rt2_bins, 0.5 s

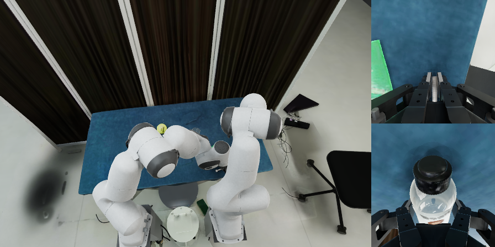R 531 -395 33, 43 43 -79, -70 71 0, 54. L 249 -272 26, 6 -16 -99, -95 -32 0, 8. Camera -192 -34 1235, 54 -2 -84, -7 -100 -2

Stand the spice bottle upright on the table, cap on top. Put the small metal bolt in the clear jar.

0 128 128 169 109 146 183 213 137 143 149 139 119 69 254
